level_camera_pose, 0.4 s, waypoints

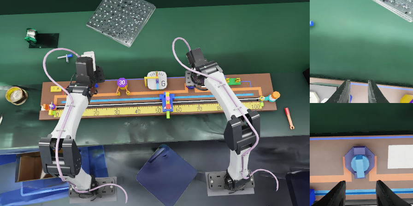R 181 970 383, 0 97 25, 100 -1 3, 32. L -274 922 415, -8 73 68, 99 -1 13, 17. Camera 1084, 0 96 27, 100 0 0
R545743346500597525600499503032 L432730354492573568599499513017

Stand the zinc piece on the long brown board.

L397736371494575566599494515016
